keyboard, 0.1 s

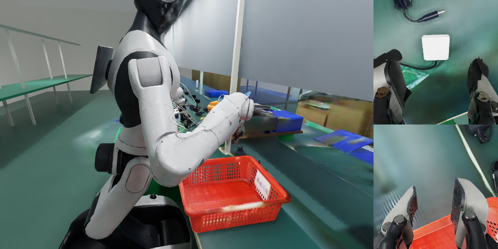R 198 337 764, 10 74 66, 96 9 -25, 38. L 10 440 1231, 33 94 -9, -27 0 -96, 67. Camera 520, 0 33 94, 100 0 0

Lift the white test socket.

R> x1 L> d4 f6 i1 j2 x1
